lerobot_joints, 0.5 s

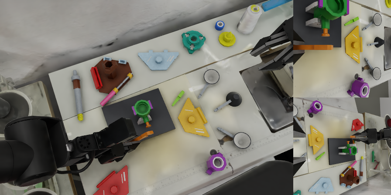R joints -10 -113 38 -115 -57 -15 52, 317 -322 246, 6 70 -71, 100 -8 0, 35. L joints 74 148 28 -118 65 -3 1, 292 27 57, -1 -65 -76, -100 4 -2, 8. Camera 148 47 799, 32 -14 -94, -39 -92 0
{"right_j1.pos": -9.9, "right_j2.pos": -112.7, "right_j3.pos": 37.5, "right_j4.pos": -114.9, "right_j5.pos": -56.5, "right_j6.pos": -14.8, "right_j7.pos": 52.1, "right_grip.pos": 33, "left_j1.pos": 74.3, "left_j2.pos": 148.0, "left_j3.pos": 27.5, "left_j4.pos": -118.0, "left_j5.pos": 65.2, "left_j6.pos": -3.2, "left_j7.pos": 1.0, "left_grip.pos": 8}

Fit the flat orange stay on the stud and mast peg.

{"right_j1.pos": -9.9, "right_j2.pos": -112.7, "right_j3.pos": 37.5, "right_j4.pos": -114.9, "right_j5.pos": -56.5, "right_j6.pos": -14.8, "right_j7.pos": 52.1, "right_grip.pos": 34, "left_j1.pos": 74.5, "left_j2.pos": 148.0, "left_j3.pos": 27.9, "left_j4.pos": -117.1, "left_j5.pos": 65.5, "left_j6.pos": -3.3, "left_j7.pos": 0.2, "left_grip.pos": 0}
